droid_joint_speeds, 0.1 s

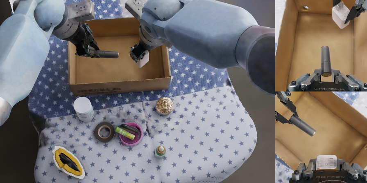R joints 53 80 -121 70 136 -40 -4, 615 -91 129, 15 13 -98, 55 -84 -3, 40. L joints -22 -78 62 -37 -21 17 72, 653 30 113, -2 -32 -95, -100 7 0, 22. Camera 171 5 1118, 32 -6 -94, -19 -98 0

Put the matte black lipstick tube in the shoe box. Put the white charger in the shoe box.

[-0.53, 0.22, -0.30, -0.63, -1.07, 0.75, -1.03, 0.72, 0.22, -0.58, -0.05, 1.25, -0.05, -0.53, -0.01, 0.91]
